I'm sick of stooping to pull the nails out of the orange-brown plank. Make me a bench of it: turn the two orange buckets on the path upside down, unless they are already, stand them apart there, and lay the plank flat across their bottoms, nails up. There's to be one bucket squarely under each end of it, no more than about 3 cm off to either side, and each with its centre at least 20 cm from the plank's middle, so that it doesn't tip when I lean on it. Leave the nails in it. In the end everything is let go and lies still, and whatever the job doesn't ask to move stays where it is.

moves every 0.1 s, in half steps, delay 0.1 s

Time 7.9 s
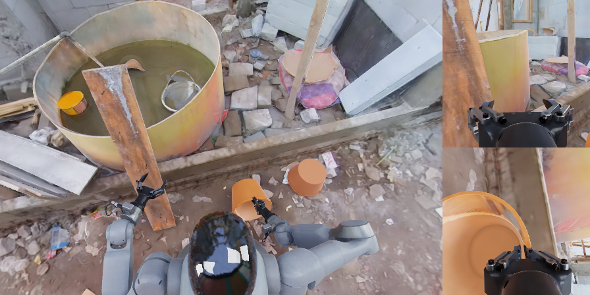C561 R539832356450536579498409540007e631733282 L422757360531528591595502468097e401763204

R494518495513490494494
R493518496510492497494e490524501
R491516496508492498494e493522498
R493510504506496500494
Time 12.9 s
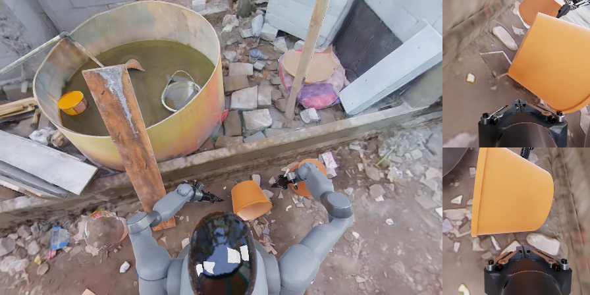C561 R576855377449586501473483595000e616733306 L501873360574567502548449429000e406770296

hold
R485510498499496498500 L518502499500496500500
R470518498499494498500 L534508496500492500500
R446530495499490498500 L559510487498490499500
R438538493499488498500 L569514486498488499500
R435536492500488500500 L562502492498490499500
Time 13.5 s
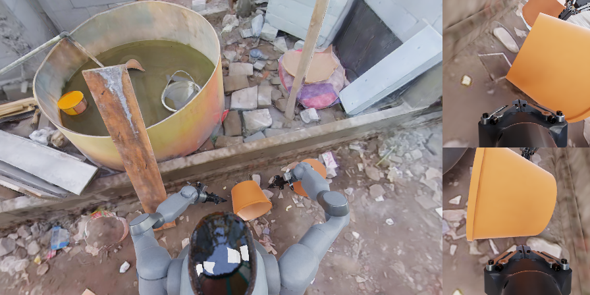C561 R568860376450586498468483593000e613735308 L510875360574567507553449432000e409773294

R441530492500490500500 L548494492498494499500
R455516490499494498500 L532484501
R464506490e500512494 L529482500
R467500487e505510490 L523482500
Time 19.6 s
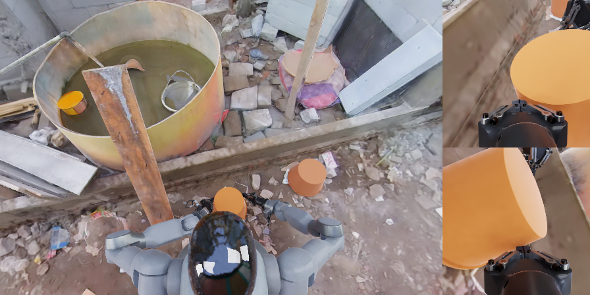C561 R525861369422538549489414549000e615758288 L484859362536565567562537431000e386765277

R500500500500500500500 L500500500500500500500
R500500500 L500500500
R496502495 L503500495
R494502495 L503500495
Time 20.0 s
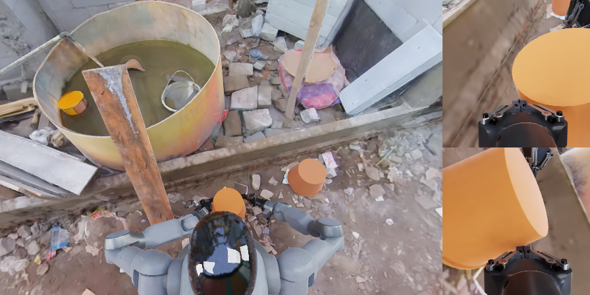C561 R525861369422538549489414549000e615758288 L483859362535565567562537431000e386764277

R494500495 L503500495
R494500495 L505500494
R494500495 L505500494
R494502495 L503500495
R495502497 L503500497
R495500497 L503500497
R513500500 L486500494
R531500506 L467500489
R529502508 L469502494
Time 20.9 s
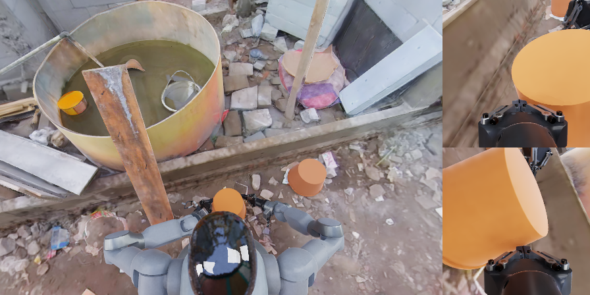C561 R526861368421538548489414550000e615758287 L482858360537565566562536430000e385763276

R522502512 L482502503
R509498508 L495500506
R506496507 L495500506
R507496508 L495500506
R507496508 L495500506
R506498507 L495500504
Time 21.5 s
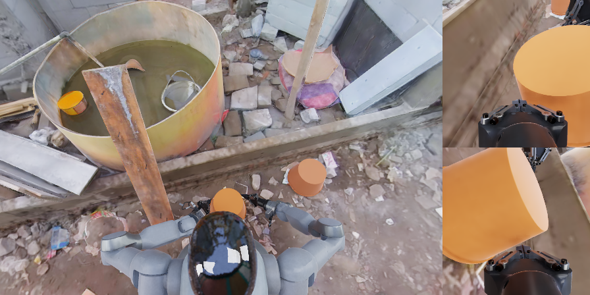C561 R528861369422538549488414549000e615757287 L480859360536565566562536430000e383762275

R505500503 L497500503
L497500503
hold
hold
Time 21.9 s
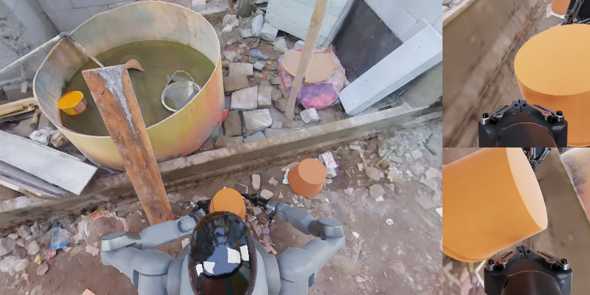C561 R529861369422538549488414549000e616757287 L480859360536565567562537431000e383761275

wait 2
R507490502 L494488500
R511478503 L487478500
R513456509495500504514 L476454505505494503514
R510438512492500507506 L469436507511490503506
R506408521487502512506 L461412509520482505507
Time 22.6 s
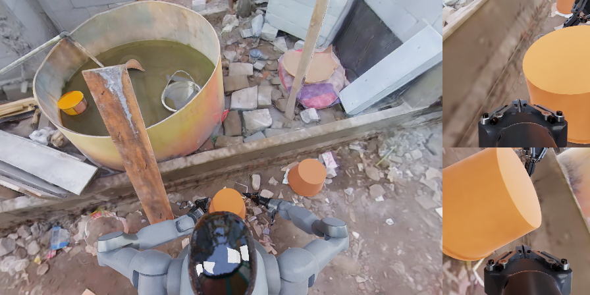C561 R531854370421539548490415553007e619752287 L474851362532563571564541435007e380759273

R502390520484502517500 L451400512525476507500
R490372524480502523505 L453386518533468507511
R482368524472500527505 L447380526540462509510e515530460
R470362526471500529510e522466489 L449384525543460510516e530550462
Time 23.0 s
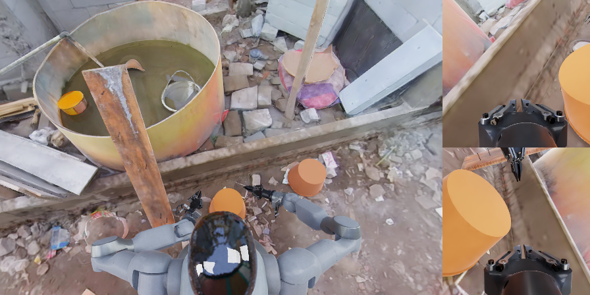C561 R530831374416534542504426567009e625743285 L462828367509544589572559463015e379760268

R466364527471500527508e516476489 L444384529545456510511
R457364523469500530511 L443386531545456510515
R452364522469502530507 L441388532545456512510
R444374514469502530511 L439388533544456514516
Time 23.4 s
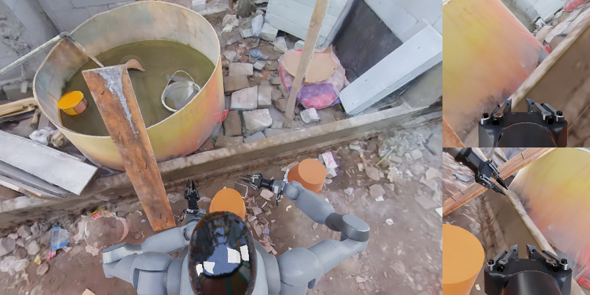C561 R522805379410525537519446582020e628738285 L449802374476511596571570509032e390771264

R436378508469500530508e499500502 L439390533543456512511e584568482
R427382507469498528512e493510506 L436386538545454512516e595568484
R421376509469500530508 L428396532543452512511
R416376504470500532511 L430394533544454514515
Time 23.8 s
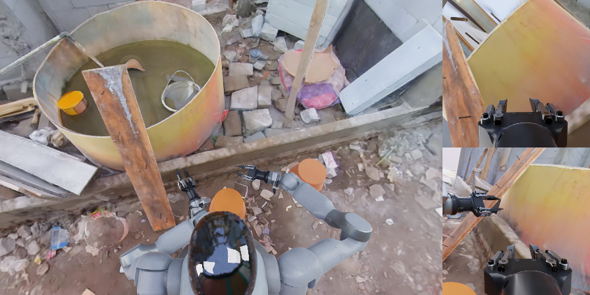C561 R510782382407515533529473592033e627737287 L437778380448478582555566552050e407783264

R415380500469498530508 L432392537544454514510e619546521
R410388499471498529511 L427416534538460510513e609532530
R404392499471498529508e471532527 L425434535531466507508
R394404496471498527510e462544532 L424456531523474506508
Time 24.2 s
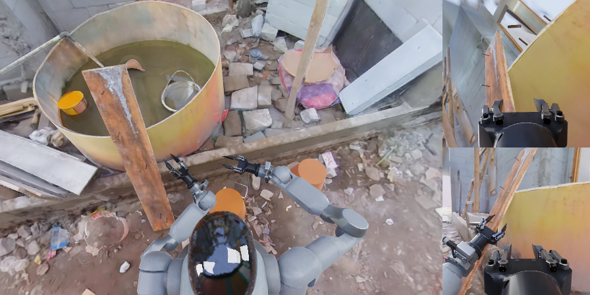C561 R493761383405503532532501595045e623739292 L424758387432452555531549581065e425789270

R390406495472500527507 L427470530518480503500e538498539
R381416491476498526509 L430496523507488502500e525502514
R373426487476498526506 L433512520
R374432489478498523508 L436514510
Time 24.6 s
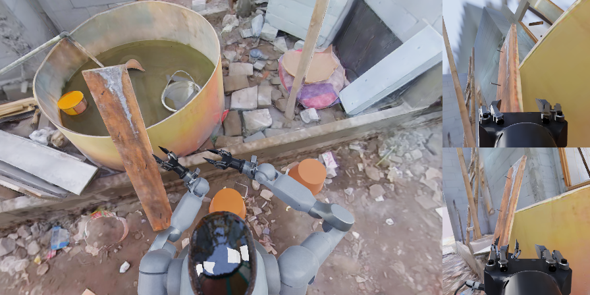C561 R472746384407493535532525591055e613747300 L410754392428447545523543587069e430789275

R377436486477496521506e412560541 L443512506
R399446488482498518507e419556530 L456510500e508506485
R416450491484500517500 L465510500e518508484
R444466494489498512500 L474512497
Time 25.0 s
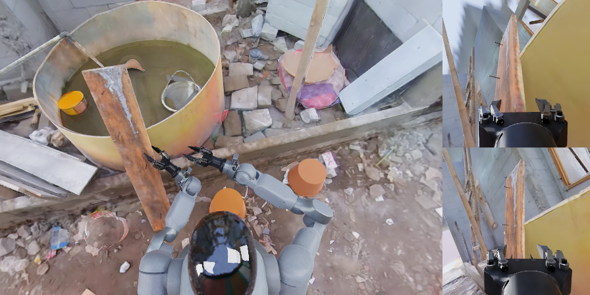C561 R452736383408486536528541587063e600756307 L401756393428447545522544587069e428789274

R460476493494498508500 L483506499
R482490501 L493504498
R491494498 L496504499
L498504499
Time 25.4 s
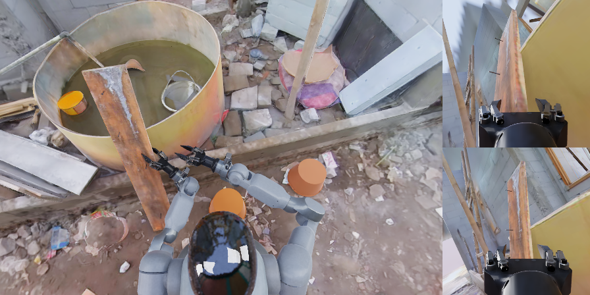C561 R447733382408484536526544586063e595758309 L399756393428447545522544587069e428789273

hold
hold
hold
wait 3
L501500496502500501486
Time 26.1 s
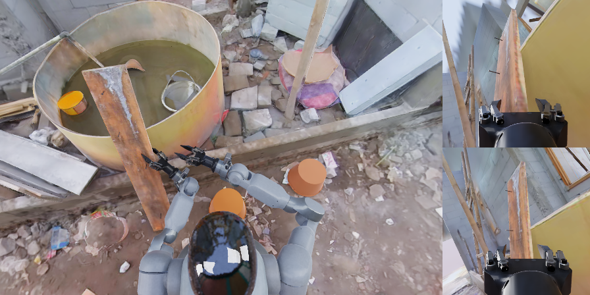C561 R447733382408484536526545586063e594758309 L399756393428447545522544587069e428789273

L499500490504498501486
L500502492502498501460
L501504498500500500460
L502502499500500500460
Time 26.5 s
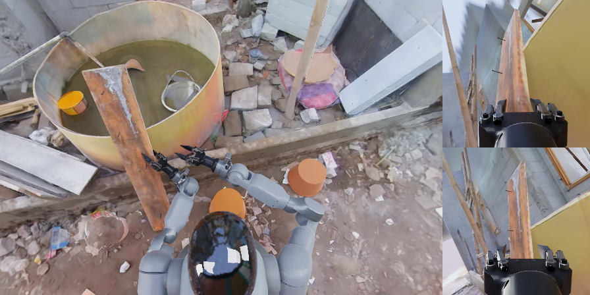C561 R447733382408484536526545586063e594758309 L399756391428445543521542589037e428789273

L502504506498502499464
L502504506498502499464
L502504506498502499464e510502497
L509504504e513504496
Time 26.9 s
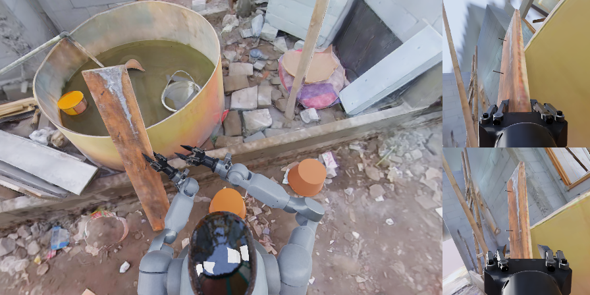C561 R447733382408484536526545586063e594758309 L399756391428446543521542588037e429789272

L515504500498502501490
L531502493499504504490
L546502486500506506490
L558502479500508506466e520510469
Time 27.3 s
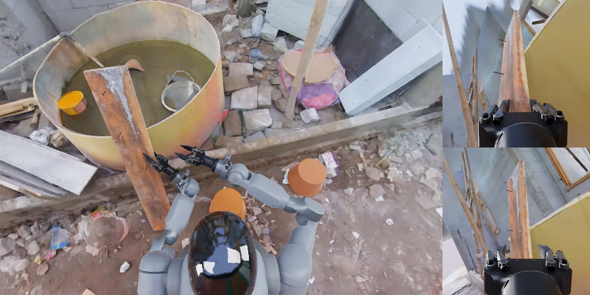C561 R447733382408484536526545586063e594758309 L403755389430444544521542588033e430790270

L561500474498508507468e523510464
L560500470500506506470
L556498469500506506472
L557498467500508508475
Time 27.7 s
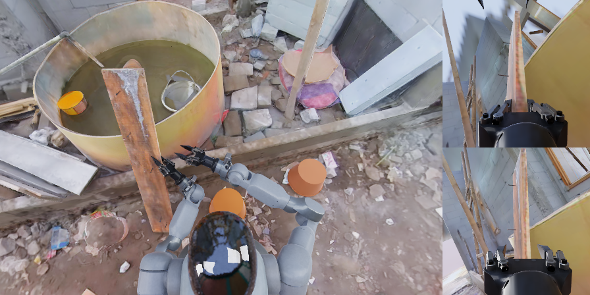C561 R447733382408484536526545586063e594758309 L414755384435441547523544587024e432792264

L558498464500508508477
L551498466500506508479
L542496467502504506481e514504469
L523492470504500505481e515504475
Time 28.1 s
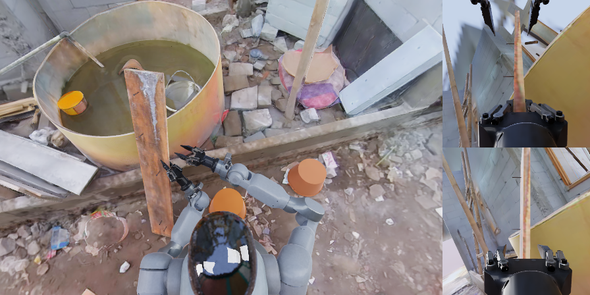C561 R447733382408484536526545586063e594758309 L424755378441437551525546585020e433792258

L512492478503500503482
L500492487
L497492488
L496494493
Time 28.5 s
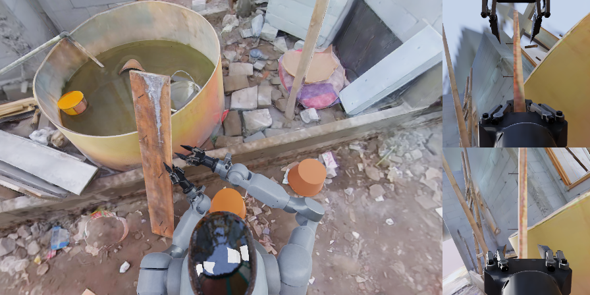C561 R447733382408484536526545586063e594758310 L426755376442437552526546585019e434793256

L496494493
L496494493
L496494493
L496494493
L496494493
R487498506 L496494493
R474498512499502502500 L496494493
R448494522499504504491 L496494493
R429494527499504504491 L496494493
